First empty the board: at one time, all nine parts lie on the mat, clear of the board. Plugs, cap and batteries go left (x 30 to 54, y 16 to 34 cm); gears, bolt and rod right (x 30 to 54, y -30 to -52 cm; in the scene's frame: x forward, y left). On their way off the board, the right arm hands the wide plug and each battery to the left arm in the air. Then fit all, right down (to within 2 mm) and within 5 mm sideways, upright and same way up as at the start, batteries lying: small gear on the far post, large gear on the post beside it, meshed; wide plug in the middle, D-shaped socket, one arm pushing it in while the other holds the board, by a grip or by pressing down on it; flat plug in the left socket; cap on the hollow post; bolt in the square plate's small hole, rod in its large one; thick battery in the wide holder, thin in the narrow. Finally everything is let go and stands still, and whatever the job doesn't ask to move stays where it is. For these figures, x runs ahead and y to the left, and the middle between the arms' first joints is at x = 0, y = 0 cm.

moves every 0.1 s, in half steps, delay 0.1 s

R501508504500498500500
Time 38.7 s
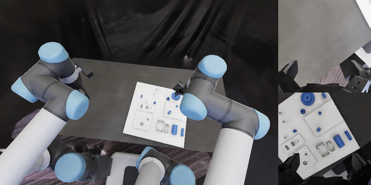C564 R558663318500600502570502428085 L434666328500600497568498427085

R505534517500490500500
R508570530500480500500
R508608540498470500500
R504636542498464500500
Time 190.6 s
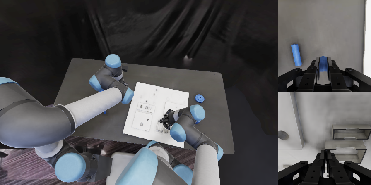C564 R541731313457590510477500403003 L477722364501600500596499472011

L680510391500494502490
L656510390500496502490
L626508400498496500490
L592508418
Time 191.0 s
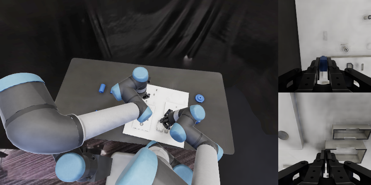C564 R541731313457590510477500403003 L509723345500600500597500475011

L556506446
L525506474
L505504493
L500504498
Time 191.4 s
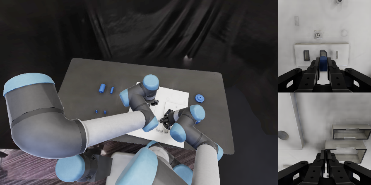C564 R541731313457590510477500403003 L518723337500600499597499476011

L500504498
L500504498
L500504498
L500504498
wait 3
L500508502500498500490
L499520504
L499526504
L498518502
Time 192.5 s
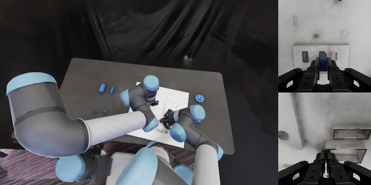C564 R541731313457590510477500403003 L519725337500600499597499477011

L496508501
L496502499
L496502499
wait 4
L498502502
hold
L500504502
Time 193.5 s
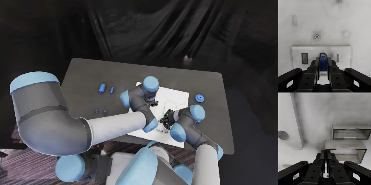C564 R541731313457590510477500403003 L518727337500600499597500477011

hold
L500504500
L500504500
L500504500
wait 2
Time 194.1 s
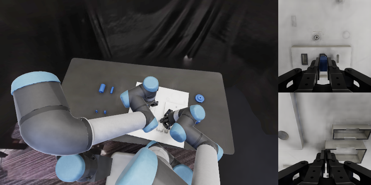C564 R541731313457590510477500403003 L519728337500600499597500477011

hold
L498502500500500502490
L498502500499500504490
hold
L502502500
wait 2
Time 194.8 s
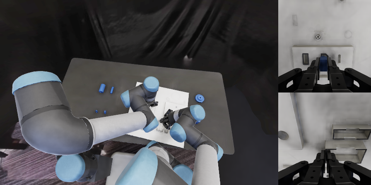C564 R541731313457590510477500403003 L518729337499600499597501477011

L502500500
hold
L502502500
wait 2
L502502500
L502504500
L500506500
L500504500
L500504500
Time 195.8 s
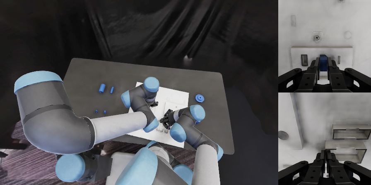C564 R541731313457590510477500403003 L518730337499600499597501477011

L500504500
L500504500
L500504500
hold
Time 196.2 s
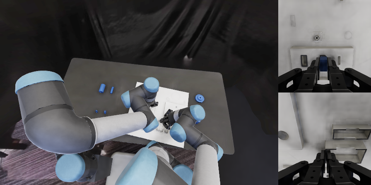C564 R541731313457590510477500403003 L518730337499600499597501477011

L500504500
hold
L500504500
hold
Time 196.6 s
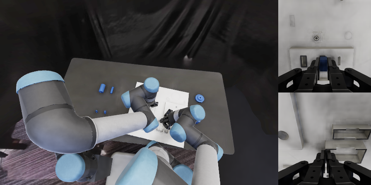C564 R541731313457590510477500403003 L518731337499600499597501477011

hold
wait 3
L500500500500500500514
L500500500500500500512
L500500500500500500512
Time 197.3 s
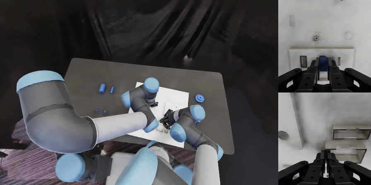C564 R541731313457590510477500403003 L518731337499600499597501477016

hold
L500488500
L500476500
L500468500
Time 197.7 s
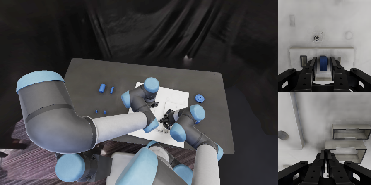C564 R541731313457590510477500403003 L518730337498600499597501477023

L502468500
L502478500
L504486501
L504492503
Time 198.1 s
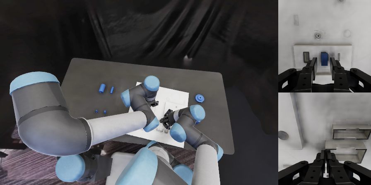C564 R541731313457590510477500403003 L518727337498600499597502477023

L504492503
L502492502
L502494500
L502494500
L502494502
L502494502
L502494502
L502494500
L502494500
L502496500
L502496502
L502496502
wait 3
L466494506500498500500
L383488514500492500500
L275486513500486498500
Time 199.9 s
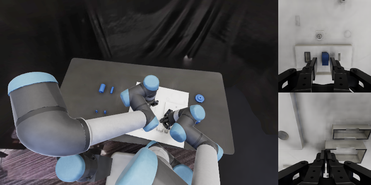C564 R541731313457590510477500403003 L515725337498600499598501478023

L200492492502482498500
L293498484502488498500
L304508459502490498500
L327516448500490498500
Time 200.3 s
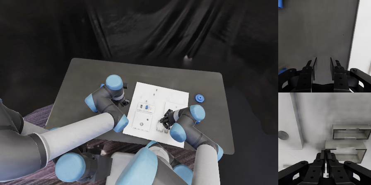C564 R541731313457590510477500403003 L473724336499600500599501487023

L318520440500488498500
L421510468500494498500
L480504490
hold
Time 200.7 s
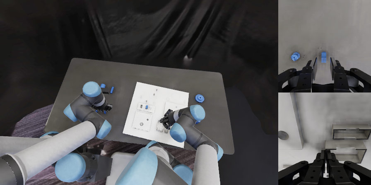C564 R541731313457590510477500403003 L449726329500600500600500492023

hold
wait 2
L498512498
L498520498
L498520498
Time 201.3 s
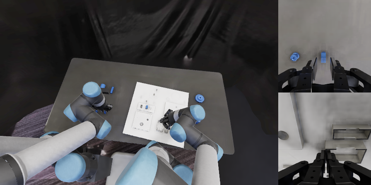C564 R541731313457590510477500403003 L449727329501600500600499492023

L500518500
L500518500
L500522498
L498516498
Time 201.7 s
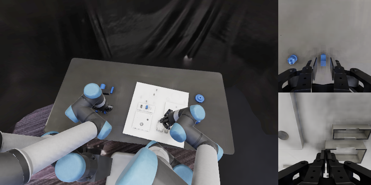C564 R541731313457590510477500403003 L449730329501600500600499492023

L498512498
L498510500
L500508498500502502477
L500504498500502502477
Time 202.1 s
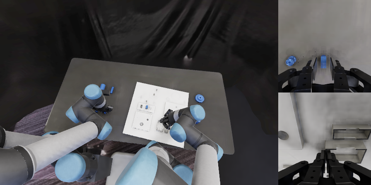C564 R541731313457590510477500403003 L449732329501600500600499491023

L500498498500500502478
L498498500500500500492
L498478500500500500491
L500458500500500500491
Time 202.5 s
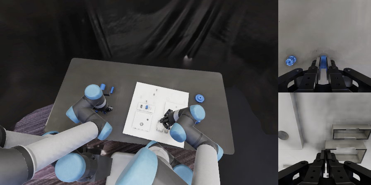C564 R541731313457590510477500403003 L449732328500600500600500491009

L502462500
L502482502
hold
hold
